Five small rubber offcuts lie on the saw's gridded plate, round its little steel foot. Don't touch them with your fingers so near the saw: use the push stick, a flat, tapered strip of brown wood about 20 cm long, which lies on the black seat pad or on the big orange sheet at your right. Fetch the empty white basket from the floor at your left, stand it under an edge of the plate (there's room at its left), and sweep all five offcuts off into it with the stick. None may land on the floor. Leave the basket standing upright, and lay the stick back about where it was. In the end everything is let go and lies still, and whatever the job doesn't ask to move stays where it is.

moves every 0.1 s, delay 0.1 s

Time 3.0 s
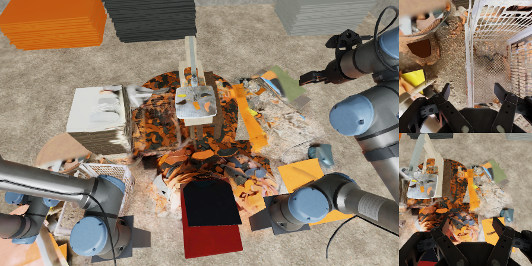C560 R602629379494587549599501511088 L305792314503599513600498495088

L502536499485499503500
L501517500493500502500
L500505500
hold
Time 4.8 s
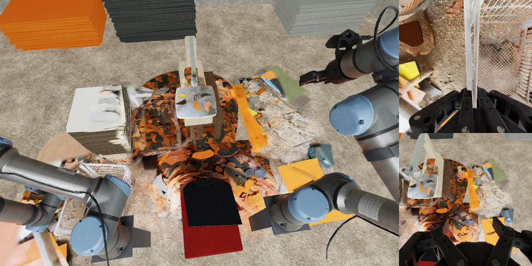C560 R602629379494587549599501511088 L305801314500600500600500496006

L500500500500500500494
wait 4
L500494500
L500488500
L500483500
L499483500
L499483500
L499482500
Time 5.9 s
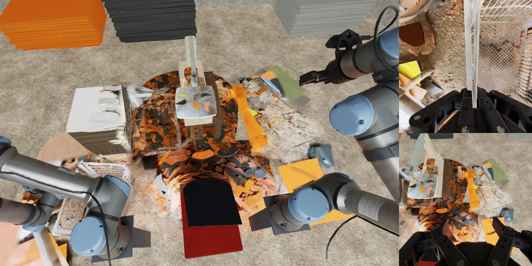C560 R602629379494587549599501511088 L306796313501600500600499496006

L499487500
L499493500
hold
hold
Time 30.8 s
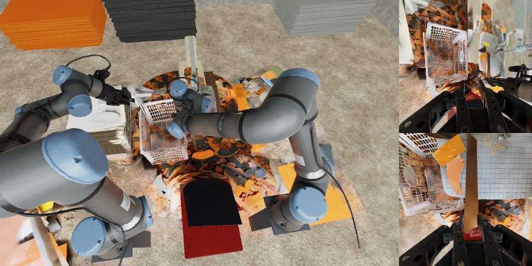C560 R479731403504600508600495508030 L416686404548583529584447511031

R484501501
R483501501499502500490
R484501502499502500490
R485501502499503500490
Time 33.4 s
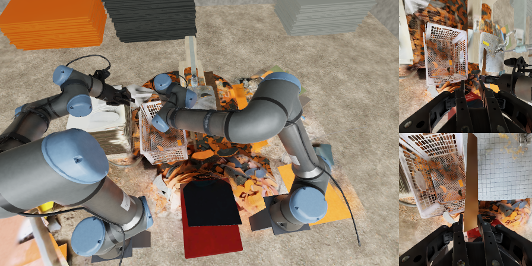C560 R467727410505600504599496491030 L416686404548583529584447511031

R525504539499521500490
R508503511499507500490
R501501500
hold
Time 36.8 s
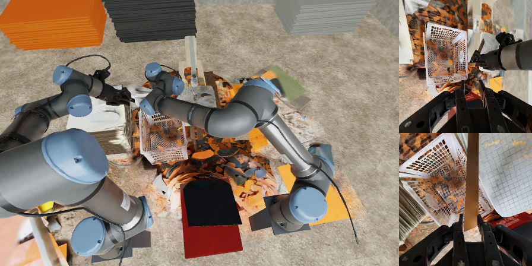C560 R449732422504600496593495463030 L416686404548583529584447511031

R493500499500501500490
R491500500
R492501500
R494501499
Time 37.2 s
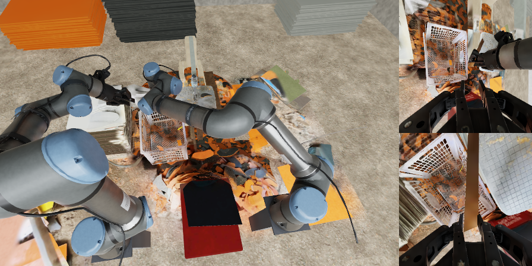C560 R447732423503600496593495463030 L416686404548583529584447511031

R496500499500501500490
R497500499
R498494500
R498489499
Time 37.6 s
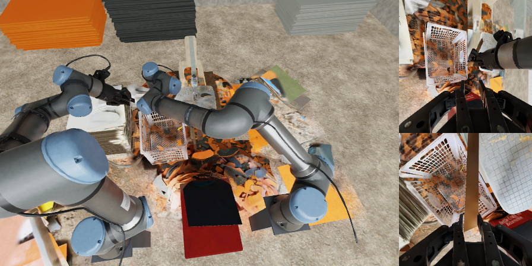C560 R446731423504600496592495462030 L416686404548583529584447511031

R499484499
R498487499
R499493499
R499498499
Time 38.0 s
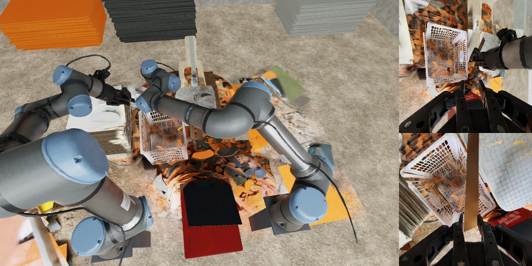C560 R446728422504600496592495462030 L416686404548583529584447511031

R499498499
R499498500
R499498500
R499498500
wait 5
R502499499
R507496498500497500490
R515493495500494500490
R525490493500490500490
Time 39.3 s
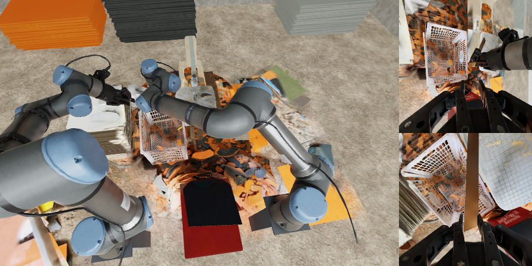C560 R447726421503600496594495465030 L416686404548583529584447511031

R535487490500488500490
R543484487500486500490
R550484482500484500490
R558484478500482500490
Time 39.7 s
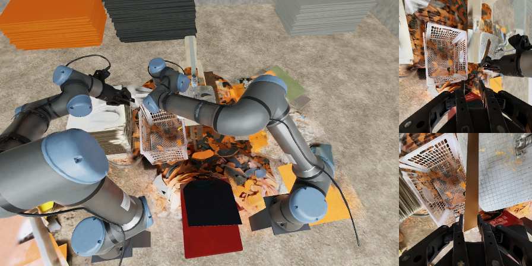C560 R461721417504600497598495481030 L416686404548583529584447511031

R565486474500480500490
R570488470501480500490
R574491466501479501490
R577494462500479500490
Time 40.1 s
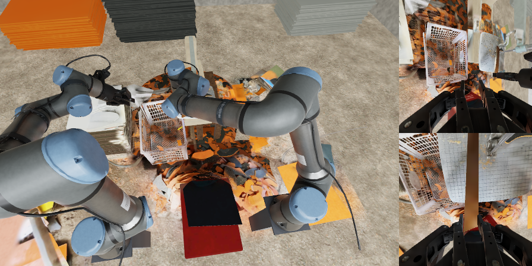C560 R486716406504600498600496506030 L416686404548583529584447511031

R578498460500479500490
R577502458500480500490
R575505458500481500490
R571508459500482500490
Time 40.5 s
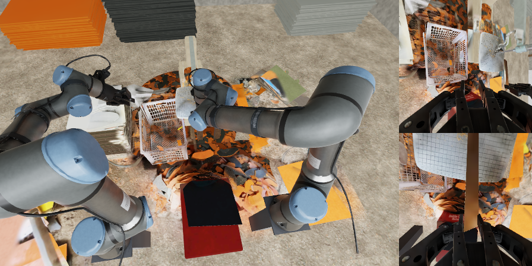C560 R513716391504600499595496531030 L416686404548583529584447511031

R564509462500484500490
R557510466500486500490
R546509472500489499490
R535508478500491499490
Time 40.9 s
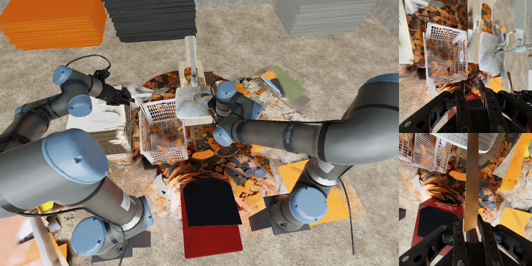C560 R534719378505600500587496548030 L416686404548583529584447511031

R522506487500495500490
R510503494
R503502499
hold
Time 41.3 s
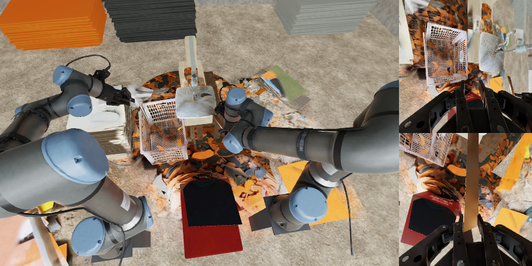C560 R540720375505600500585496552030 L416686404548583529584447511031

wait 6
R499499505500499500490
R493498518500496500490
R486495538500492500490
R481495559500489499490
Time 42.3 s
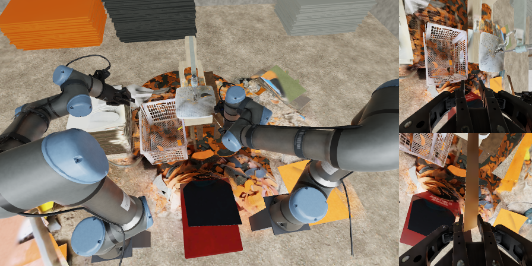C560 R537720381505600500583496556030 L416686404548583529584447511031

R481497576500486499490
R483501588500484499490
R489506595500483500490
R496510597499483499490
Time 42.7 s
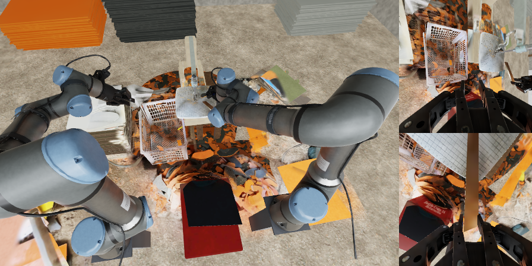C560 R531720410505600501571495570030 L416686404548583529584447511031

R504515595499483499490
R510517587499484499490
R514518573500486499490
R514515556500490499490
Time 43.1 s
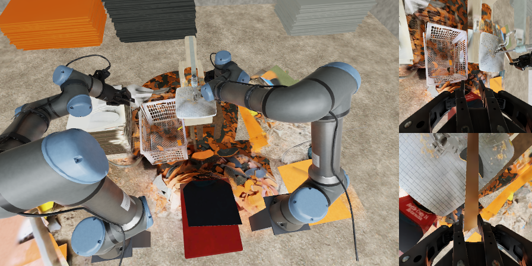C560 R534726445506600502554495584030 L416686404548583529584447511031

R510511535500493499490
R505505516
R501501504
hold
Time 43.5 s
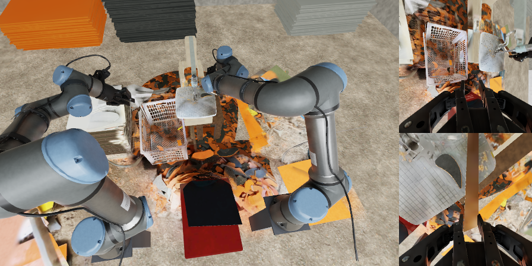C560 R536728451506600502550495586030 L416686404548583529584447511031

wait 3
R501506500
R501512499
R501511499
R500507499
R500503500
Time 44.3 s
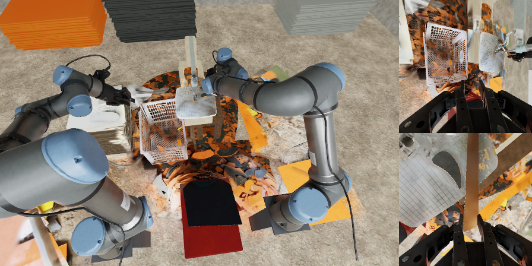C560 R536731451506600502550495586030 L416686404548583529584447511031

R500503497
R500502493500501500490
R500501487
R499498485500502500490
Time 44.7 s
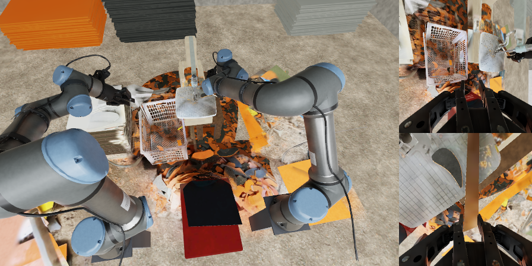C560 R536732449507600502551495586030 L416686404548583529584447511031

R500498483
R500498484499502499490
R500499483
R499498483
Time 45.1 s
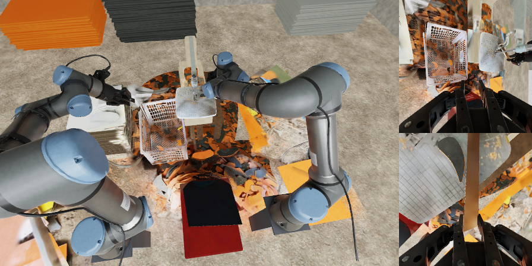C560 R537732444508600500553496585030 L416686404548583529584447511031

R500499482500501499490
R499498484
R500499484500502499490
R500498483
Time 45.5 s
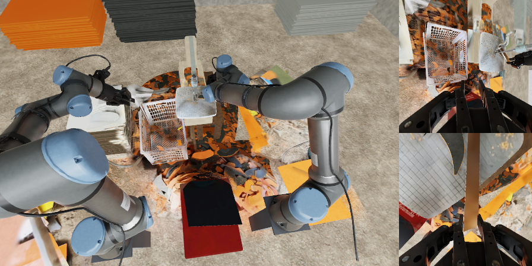C560 R537732437509600500554495584030 L416686404548583529584447511031

R500498483500502500490
R500498483500501500490
R499499483499502499490
R499499483
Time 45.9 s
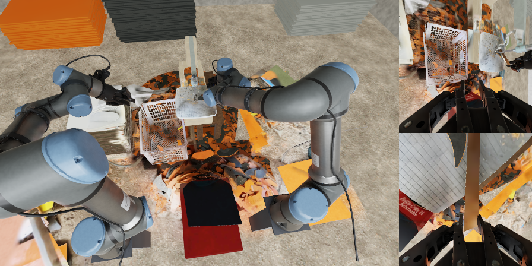C560 R537732431510600499556495583030 L416686404548583529584447511031

R499499483
R500499483500501499490
R496499484500502499490
R494499485500503499490
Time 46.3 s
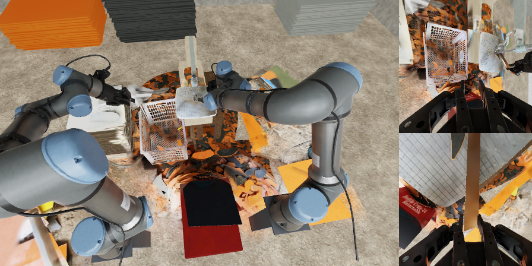C560 R537732426511599498557495582031 L416686404548583529584447511031

R491499485499503500490
R492499486
R490499488499502500490
R488499490500503499490
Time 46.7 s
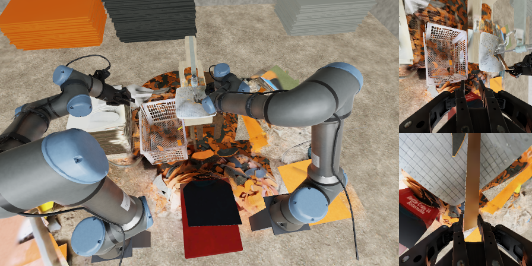C560 R535732421511599497559496580031 L416686404548583529584447511031

R485498490500504499490
R485498491500503499490
R486499490499504500490
R485499490499506500490
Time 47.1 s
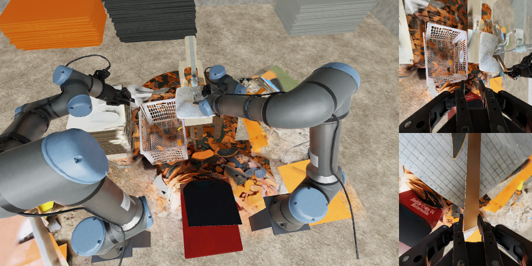C560 R530732418513599496563495577030 L416686404548583529584447511031

R485499490499507500490
R484499490500506500490
R483499491500507500490
R481499491500508500490
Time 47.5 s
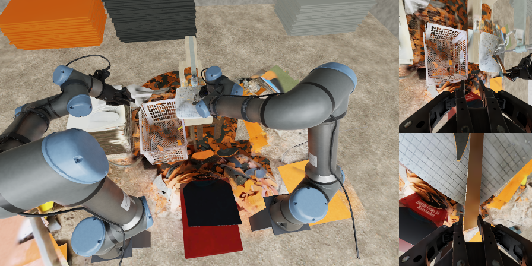C560 R526732413514599493571495570031 L416686404548583529584447511031

R481498492500509500490
R480498493500508501490
R500500500500500500490
R500500500
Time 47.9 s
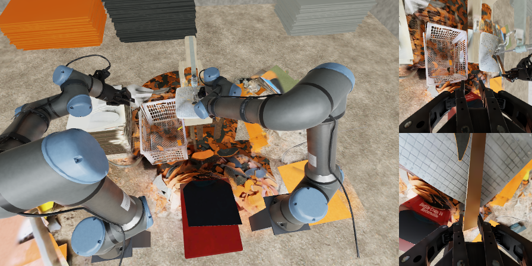C560 R523733411514599491576495565031 L416686404548583529584447511031

R512499508501496500490
R505499506
R503500502
hold
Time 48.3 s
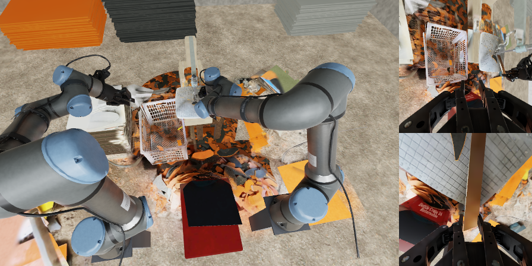C560 R526732413514599493573495568031 L416686404548583529584447511031

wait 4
R498498496498502499490
R496497492496505498490
R494497489495508497490
R494499488495508497490
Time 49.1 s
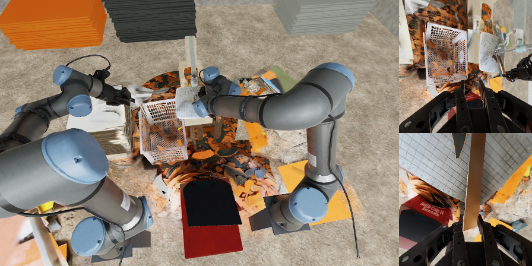C560 R525732410516598487577495563031 L416686404548583529584447511031

R494500491497507498490
R493500494498506499490
R490500495499507500490
R487500493499508500490
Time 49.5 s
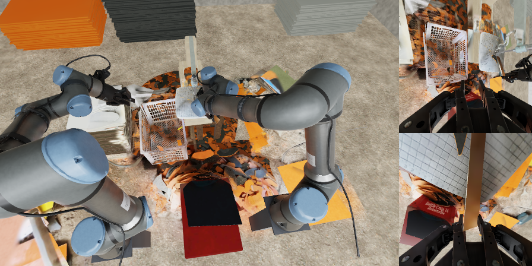C560 R522731408516597484583496556031 L416686404548583529584447511031

R485501492499509500490
R485501492500509499490
R485501493499509499490
R485500493499509499490
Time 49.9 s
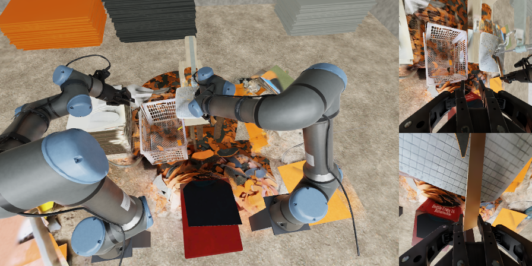C560 R517732405515597481588496547031 L416686404548583529584447511031

R484500494499509500490
R484500494500509500490
R484500495500507500490
R484500496499506500490
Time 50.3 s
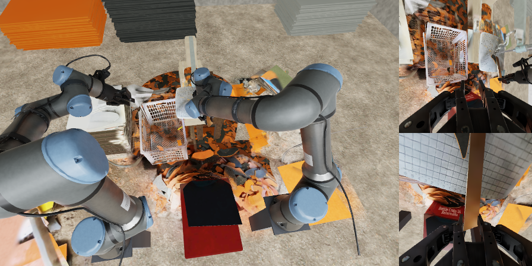C560 R512732403513597480592496538031 L416686404548583529584447511031

R484501496499504500490
R484501496499504500490
R484501496499503500490
R483500496499503500490
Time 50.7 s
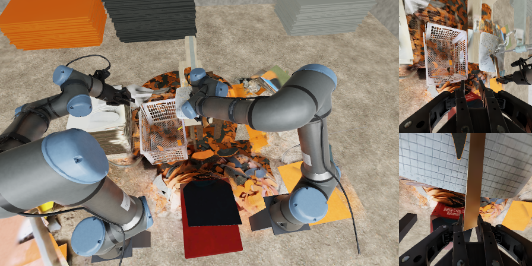C560 R506732402512597478594496533031 L416686404548583529584447511031

R484500496499503499490
R484500496499503499490
R484501498
R483501499
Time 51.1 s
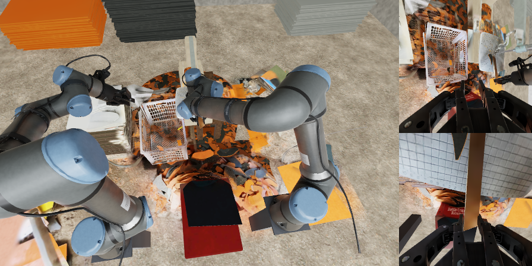C560 R501731400512596476595496530031 L416686404548583529584447511031

R483501499499501500490
R483500499
R484500499
R484500500
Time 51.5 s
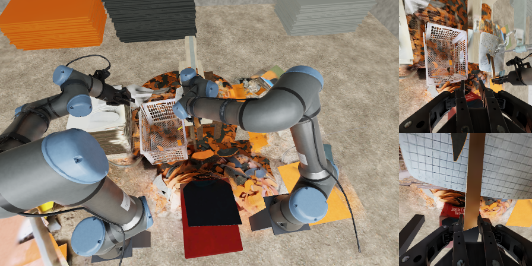C560 R494731400511596476596496529031 L416686404548583529584447511031

R484501500499501500490
R483501500
R483501500
R483500500499500499490
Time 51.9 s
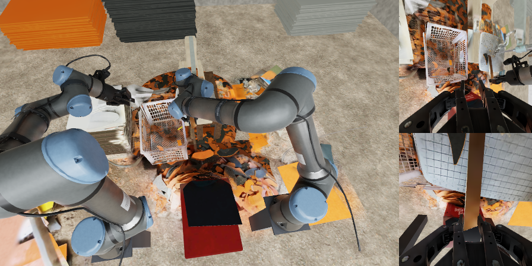C560 R489732400511596475596496528031 L416686404548583529584447511031

R484500500
R484500499499501500490
R484501499
R483501500499501500490
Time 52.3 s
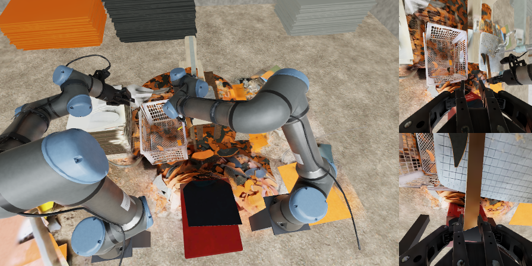C560 R483731400511596474596496528031 L416686404548583529584447511031

R489501500
R490501500
R490501499
R489500500499501500490
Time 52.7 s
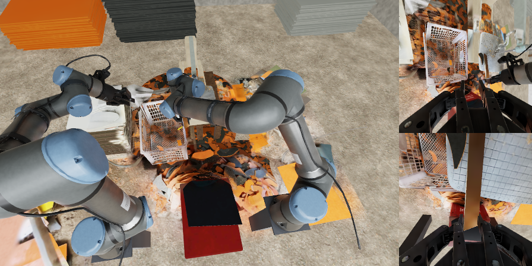C560 R479732400511596473596496527031 L416686404548583529584447511031

R490500499
R491500500
R490501500
R493501500
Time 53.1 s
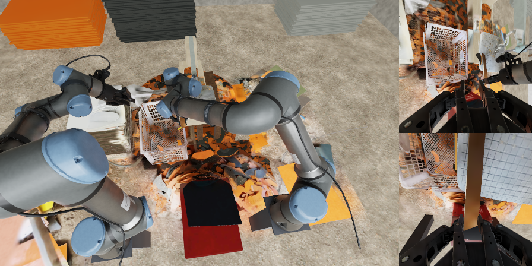C560 R475731400511596473596496527031 L416686404548583529584447511031

R493501500
R494501500
R493501500499500499490
R494501499
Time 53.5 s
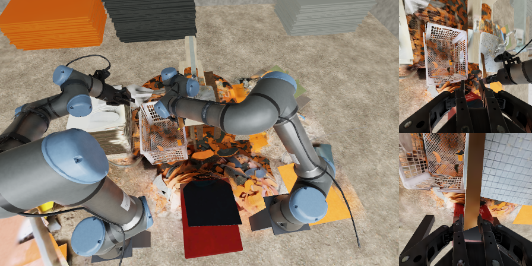C560 R473732400511595472596496527030 L416686404548583529584447511031

R494500500
R496494499
R498488500
R500485499
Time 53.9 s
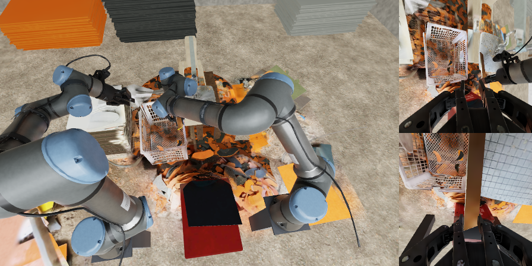C560 R472730400512595472596496527030 L416686404548583529584447511031

R499489501
R499495500
R499498501
hold
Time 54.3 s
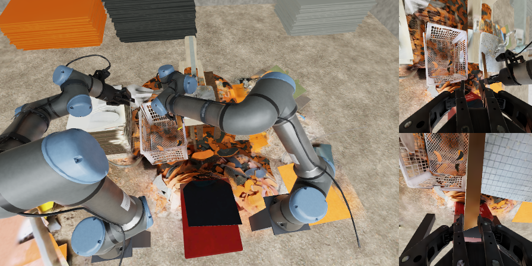C560 R472728400512595472596496527030 L416686404548583529584447511031

hold
R503498499500502501490
R513495497501505501490
R527490494501509501490
R541486491502513501490
R551485486502516501490
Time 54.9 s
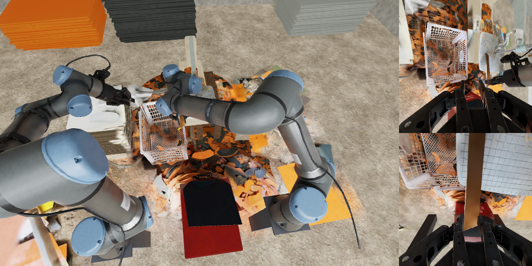C560 R480725398508596472598497518030 L416686404548583529584447511031

R560485481503519501490
R565487476503520501490
R566489473503520502490
R561493471502518502490
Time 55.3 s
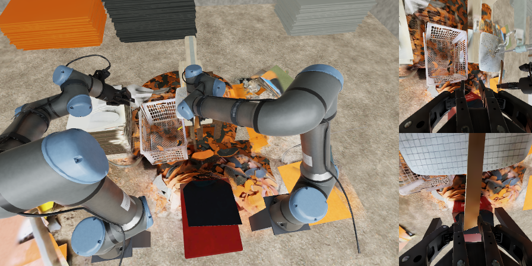C560 R502720390500597474600498494030 L416686404548583529584447511031

R554496472502516502490
R543499477501513501490
R528500485501508501490
R512500493500503500490
